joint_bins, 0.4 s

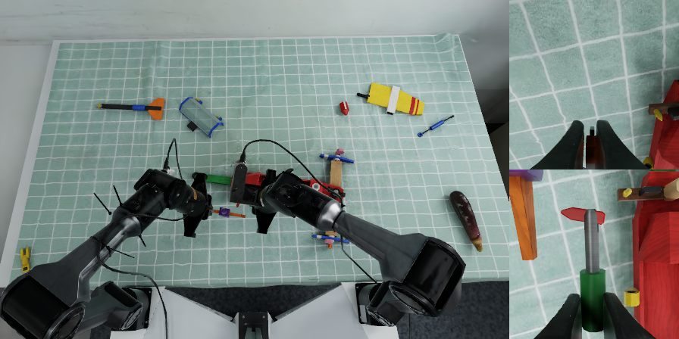R joints 51 94 -66 -1 50 -28, 222 -17 117, 16 20 -97, 98 -17 12, 12. L joints -33 82 -53 -14 54 -105, 212 110 114, 6 -25 -97, 98 -18 11, 6. Camera 6 0 928, 36 -1 -93, -2 -100 0

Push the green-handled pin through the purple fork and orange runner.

128 128 128 128 128 128 0 128 128 128 128 128 128 0
